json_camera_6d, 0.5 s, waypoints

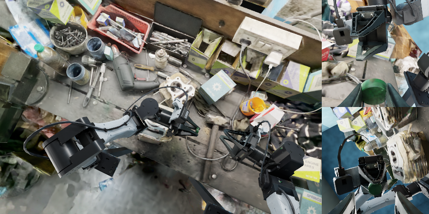R 227 99 648, -79 -53 31, -9 61 79, 40. L 120 83 650, 92 38 -7, -36 78 -51, 23. Camera 844, 0 -18 -98
{"right": {"position": [0.227, 0.099, 0.648], "rotation": [0.604, -0.596, 0.529, -0.092, 0.607, 0.789], "gripper": 0.040}, "left": {"position": [0.120, 0.083, 0.650], "rotation": [0.143, -0.497, -0.856, -0.363, 0.778, -0.513], "gripper": 0.023}}

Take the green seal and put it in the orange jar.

{"right": {"position": [0.147, 0.094, 0.646], "rotation": [0.377, -0.778, 0.502, -0.134, 0.490, 0.861], "gripper": 0.040}, "left": {"position": [0.120, 0.083, 0.650], "rotation": [0.142, -0.497, -0.856, -0.363, 0.778, -0.512], "gripper": 0.012}}
